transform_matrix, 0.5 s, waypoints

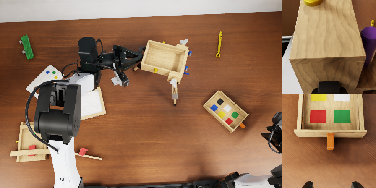R 178 -409 104, 49 42 -76, 65 -76 0, 29. L 460 18 157, 11 -99 -4, 1 4 -100, 14. Camera 27 32 896, 37 -2 -93, -5 -100 0
right matrix: 0.579 0.651 0.491 0.178 0.498 -0.759 0.419 -0.409 0.645 0.002 -0.764 0.104; gripper: 0.029
left matrix: -0.994 0.011 0.108 0.460 -0.107 0.038 -0.993 0.018 -0.015 -0.999 -0.037 0.157; gripper: 0.014

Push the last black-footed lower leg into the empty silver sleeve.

right gripper: 0.030
left matrix: -0.994 0.013 0.107 0.460 -0.107 0.042 -0.993 0.019 -0.018 -0.999 -0.041 0.155; gripper: 0.040
